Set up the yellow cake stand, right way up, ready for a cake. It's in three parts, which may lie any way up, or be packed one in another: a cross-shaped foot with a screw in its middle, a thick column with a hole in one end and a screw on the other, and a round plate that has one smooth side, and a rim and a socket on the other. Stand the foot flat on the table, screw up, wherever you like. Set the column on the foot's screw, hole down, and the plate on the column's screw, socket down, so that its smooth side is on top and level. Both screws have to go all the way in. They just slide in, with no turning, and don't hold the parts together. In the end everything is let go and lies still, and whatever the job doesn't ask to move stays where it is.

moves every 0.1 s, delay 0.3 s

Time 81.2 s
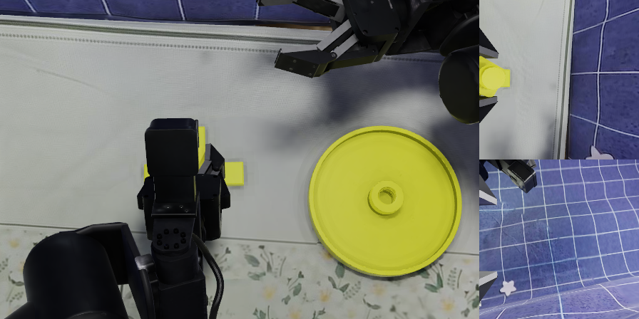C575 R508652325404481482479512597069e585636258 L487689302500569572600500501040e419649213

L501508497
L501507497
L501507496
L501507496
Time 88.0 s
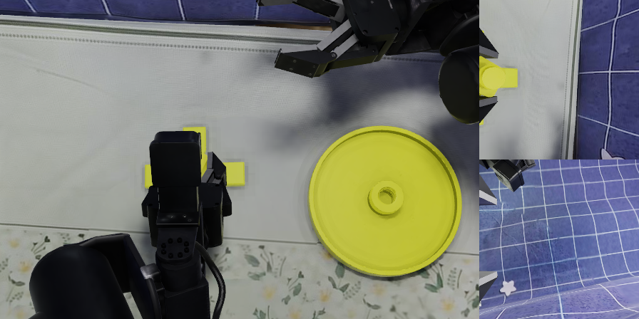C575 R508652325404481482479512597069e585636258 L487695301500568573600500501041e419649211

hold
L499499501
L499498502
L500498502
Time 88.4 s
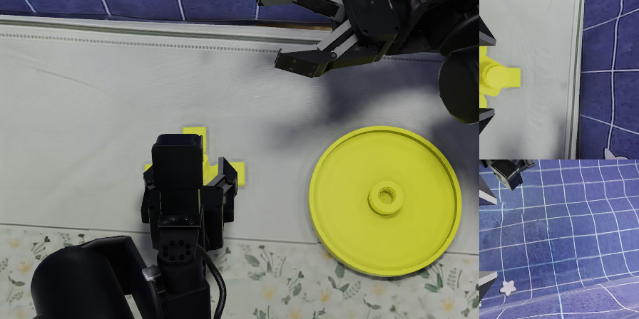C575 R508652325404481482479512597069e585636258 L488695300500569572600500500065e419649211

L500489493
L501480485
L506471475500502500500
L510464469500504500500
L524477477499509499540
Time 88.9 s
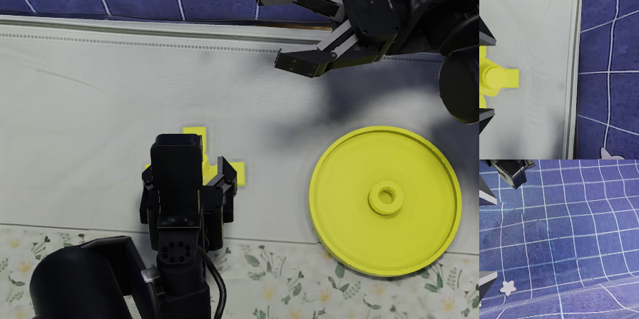C575 R508652325404481482479512597069e585636258 L487692299499569573600500501065e419649211

L534494488499514499540e511506501
L530499495500512499530e513507503
L529500497499511499512
L535502497499514500500
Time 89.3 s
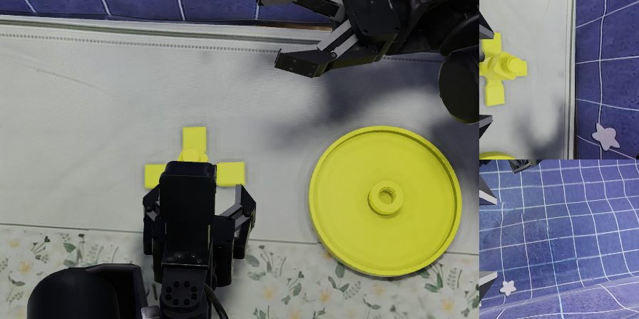C575 R508652325404481482479512597069e585636258 L494682290506569572600500492086e417648209

L530502499500512500500
L529503499500512500500
L534503498499514500500
L529502498499512500500
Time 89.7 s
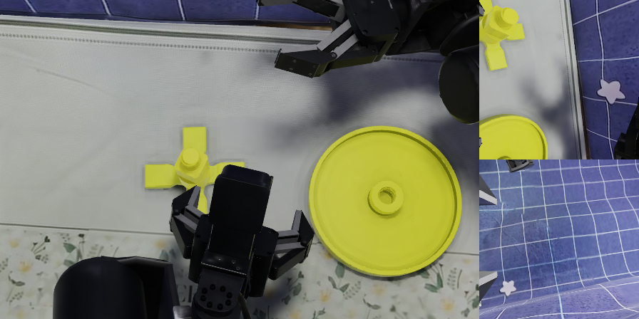C575 R508652325404481482479512597069e585636258 L506682288519570569597499474107e422651213

L529502499500512500500
L534504498499514500500e517504517
L530502498500512500500e516504514
L525501499500510500500
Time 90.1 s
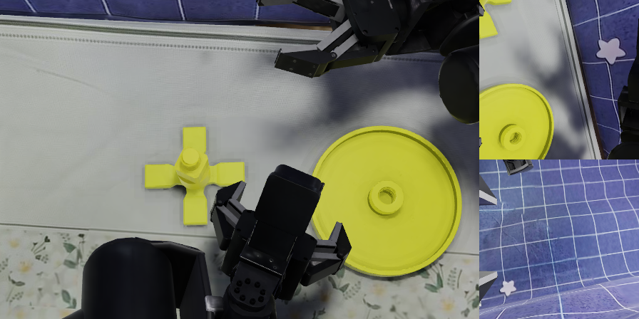C575 R508652325404481482479512597069e585636258 L518683286531570564590499457107e427652219

L523503498499510501500
L522502499500509500500
L518501499500507500500
L512502498500505501500
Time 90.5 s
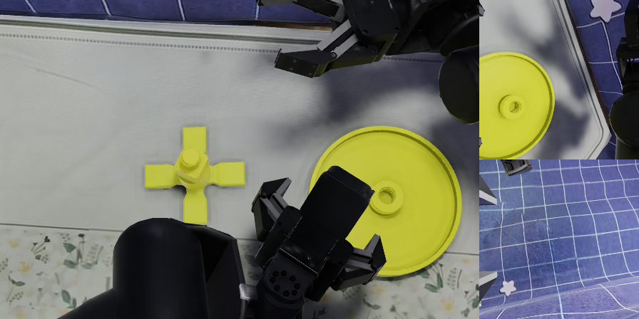C575 R508652325404481482479512597069e585636258 L530685285541571557582499443107e432653225

L511501499500504500500
L509502499499504500500
L508501499499504500500
L508501499500503500500
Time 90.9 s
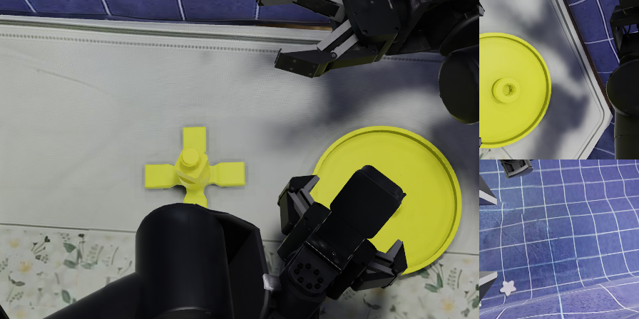C575 R508652325404481482479512597069e585636258 L536685285546571553576499435107e435653230

L508501498500503500500
L508501498500503500500
L506501499
L503501499e499498507
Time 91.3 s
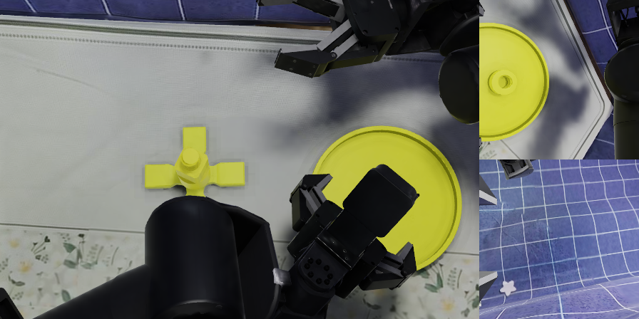C575 R508652325404481482479512597069e585636258 L540685284549571551573498432107e437653232

Le498498506
L499502501
L499502500
L499502500
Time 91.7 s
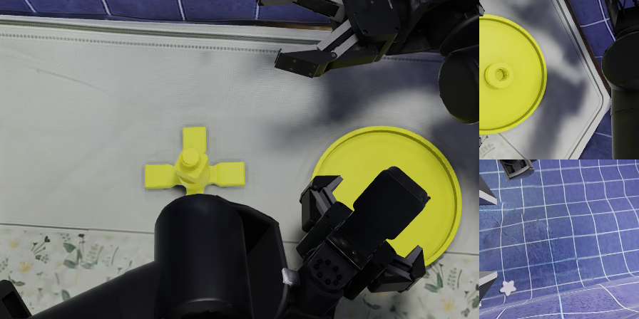C575 R508652325404481482479512597069e585636258 L542685284550571550572498430107e438652234

hold
hold
hold
hold
hold
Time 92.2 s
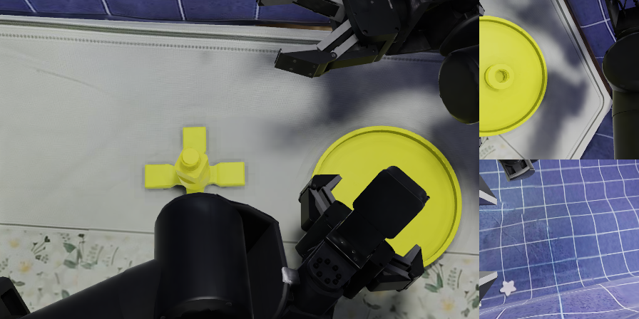C575 R508652325404481482479512597069e585636258 L542685284550571550572498430107e437652234

L503508503500501500470
L505517506500501500470
L507525510500500501478
L508525510500500501495
L508519507
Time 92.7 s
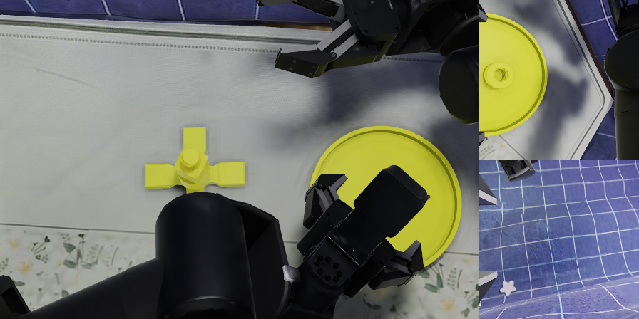C575 R508652325404481482479512597069e585636258 L543688285551571549571498430091e438652235

L507515506
L508512506
L506510506
L506508505
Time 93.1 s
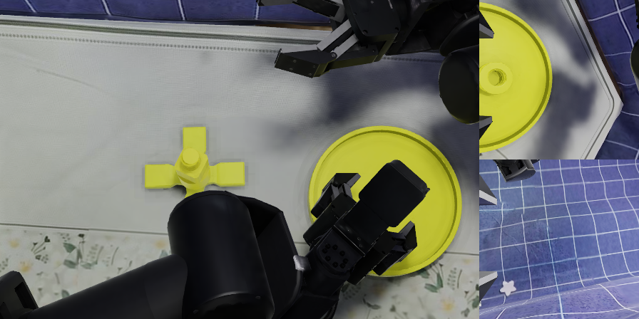C575 R508652325404481482479512597069e585636258 L545697288550571549571499430077e440652236

L504505503
L504503502
L504503503e501497508
L505504504e502497509
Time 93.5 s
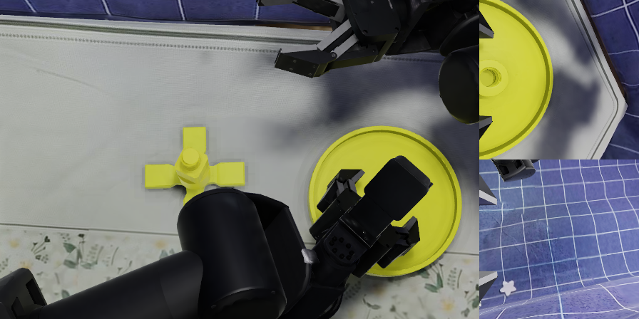C575 R508652325404481482479512597069e585636258 L547701290550571549571499430077e442652237

L504504505
L504504504
L504501502501500500460
L502500500501500500460
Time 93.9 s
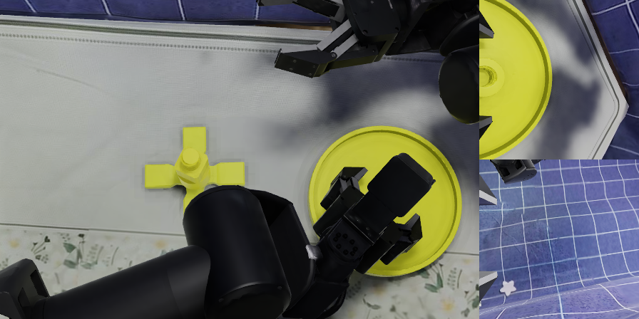C575 R508652325404481482479512597069e585636258 L548703292550571549571499430077e443651239

L502499499500500500460
L501499500500500500460
L501499500500500500460
L501499500500500499460
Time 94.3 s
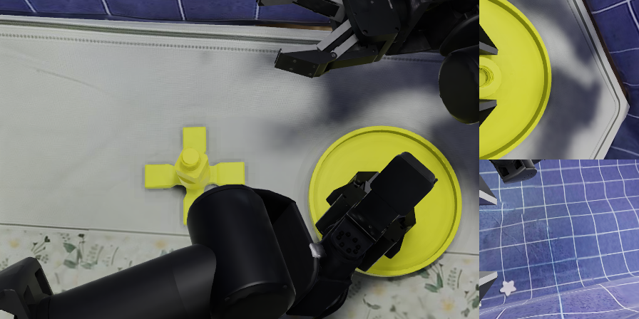C575 R508652325404481482479512597069e585636258 L549704292550571550571499430044e444651240

L501499500500500499460
hold
hold
hold
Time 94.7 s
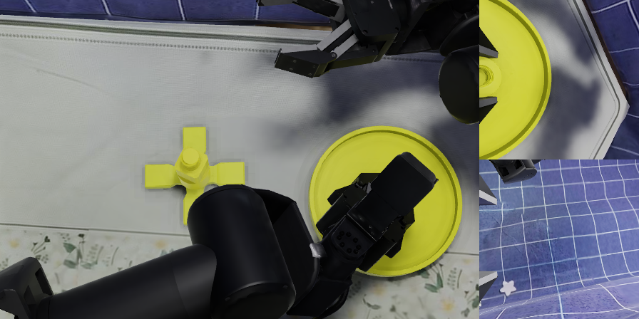C575 R508652325404481482479512597069e585636258 L549704292550571550571499430041e444651240

hold
L500488500
L500476500
L498466501498500498490
L494462502497501497490
L493471504498500497490
L487474503495500494490
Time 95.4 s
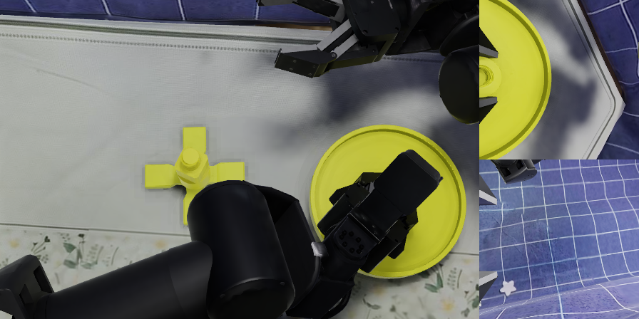C575 R508652325404481482479512597069e585636258 L549698291550572548571498430041e443651240

L480474499490501492490
L480476503492501493490
L481476502491501493490
L478474499489502491490
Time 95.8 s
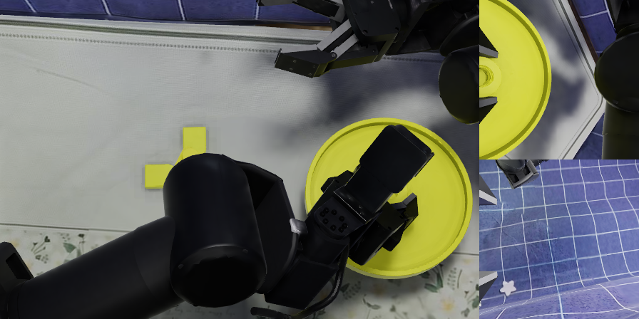C575 R508652325404481482479512597069e585636258 L545687291555572541569487429041e439649242

L480478504492500493490
L480479503492500493490
L479474498489502491490
L480479502492501494490
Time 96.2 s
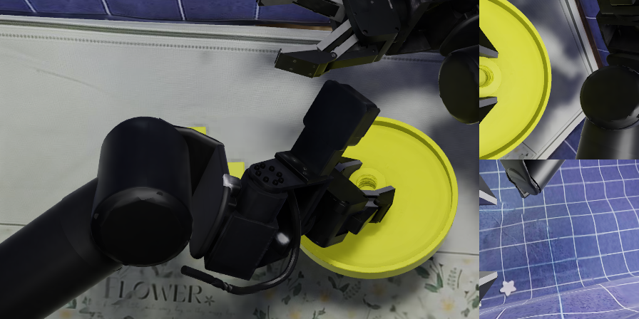C575 R508652325404481482479512597069e585636258 L537677290564571529566469431041e430647242

L480478503492501494490
L478474500489501491490
L479479505492500493490
L479480503491501493490
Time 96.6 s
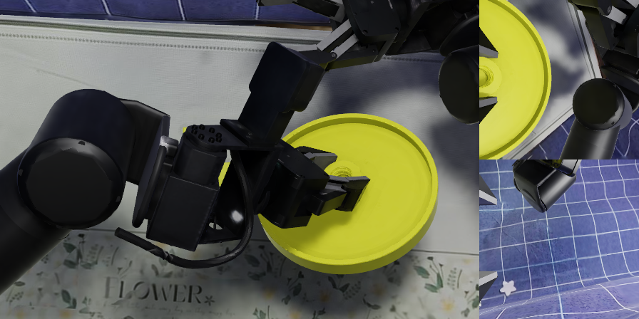C575 R508652325404481482479512597069e585636258 L530669289572568517560453435041e423644243

L477476499488502491490
L480483504492500494490
L479488502491500493490
L475487497486502490490
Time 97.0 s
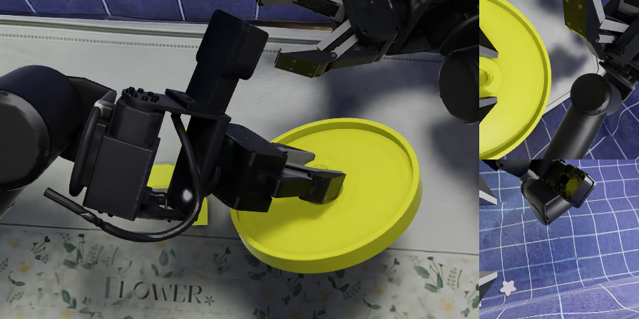C575 R508652325404481482479512597069e585636258 L522659288579561504552436443041e416640244

L468492501485501490490
L469496501485502490490
L470501500485502489490
L470504500485501489490
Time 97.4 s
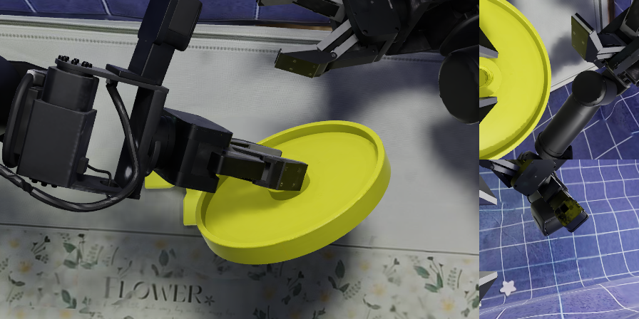C575 R508652325404481482479512597069e585636258 L512654288586550493542422454041e410636243

L470507500484501489490e487488500
Re503496503 L470508499484501489490e488487503
R499500487502496495488e515494500 L469509499485502491490
R499502475504492489488 L471507499485502490490
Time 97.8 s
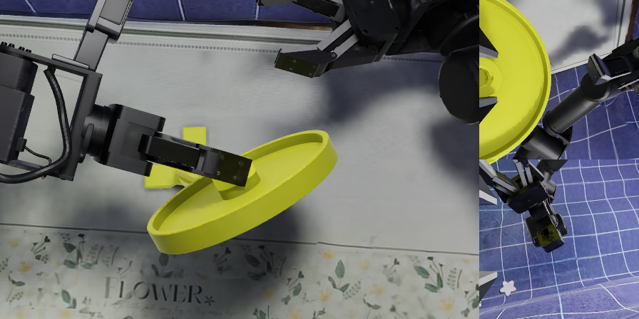C575 R508652325404481482479512597069e586636257 L500654288592533480527408473041e407633242

R499499467505489487491 L472505501485501489490
R498499465505489487500 L474503501486501489490e496489510
R498498477503493492500 L483503500491501494490e493487509
R498499480502494494500 L487504499494502496490
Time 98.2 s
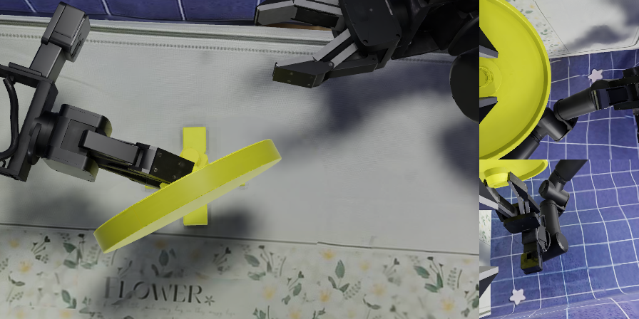C575 R508652318404491474474512596059e592634257 L488657287595513472512401494041e405631244

R499500479502494492500 L488502499493502495490
R499498480503494493500 L489502500494501496490
R499498484503495495500 L491502500495500497490e494488507
R499500487501496495500 L495501500e493487507
